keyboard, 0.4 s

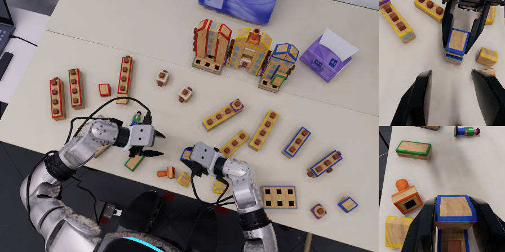R -7 802 155, -78 52 35, 42 1 91, 31. L -76 748 173, 78 62 -5, -9 4 -99, 40. Camera 857, 0 96 29, 100 0 0

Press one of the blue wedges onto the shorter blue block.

R> d2 f8 s1 k1 e1 x31
